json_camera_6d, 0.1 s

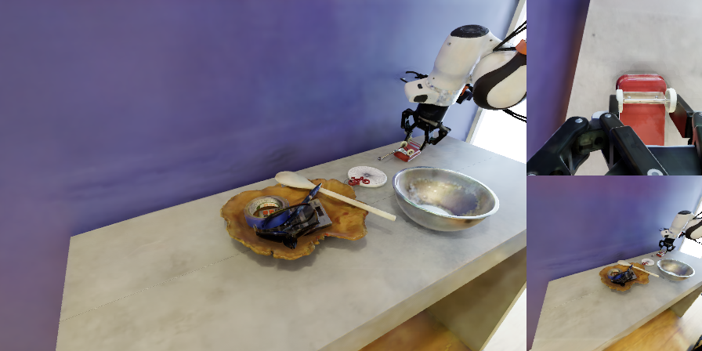R 478 -102 895, 3 65 76, 64 57 -52, 49. Camera 424, -3 -86 -52
{"arm": {"position": [0.478, -0.102, 0.895], "rotation": [0.772, -0.495, 0.400, 0.635, 0.572, -0.519], "gripper": 0.049}}

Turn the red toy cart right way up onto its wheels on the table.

{"arm": {"position": [0.479, -0.103, 0.895], "rotation": [0.770, -0.500, 0.397, 0.637, 0.564, -0.525], "gripper": 0.008}}
